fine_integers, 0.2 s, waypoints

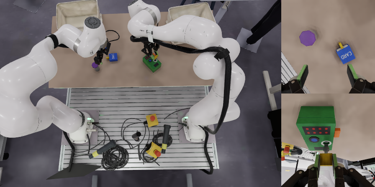R 394 -116 103, -44 -37 -82, 65 -76 -1, 30. L 376 211 123, 6 6 -100, 93 -38 3, 81. Camera -141 -26 1069, 28 0 -96, -1 -100 -1
39360,-11553,10295,26463,9717,-8396,2968,37559,21071,12259,-25856,-17446,-1337,8145

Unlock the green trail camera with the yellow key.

39362,-11482,9868,26514,9615,-8525,4,37556,21045,12254,-25865,-17435,-1336,8235
